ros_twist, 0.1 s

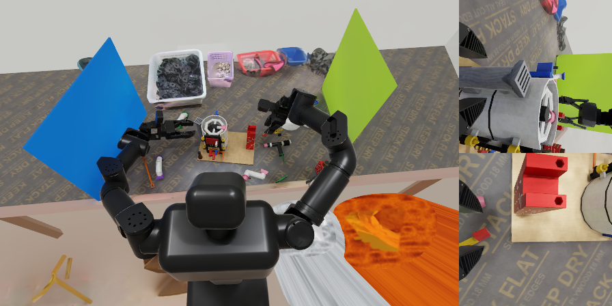R 572 -235 108, 9 33 -94, 99 -12 6, 39. L 595 144 97, 22 -94 -25, -97 -23 1, 50. Camera -167 -34 1178, 49 0 -87, -3 -100 -1

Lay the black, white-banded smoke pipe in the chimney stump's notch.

right_twist: {linear: {x: -0.053, y: -0.046, z: -0.058}, angular: {x: -0.10, y: 0.12, z: 0.35}}
right_gripper: {position: 0.040}
left_twist: {linear: {x: 0.000, y: 0.000, z: 0.000}, angular: {x: 0.00, y: 0.00, z: 0.00}}
left_gripper: {position: 0.050}
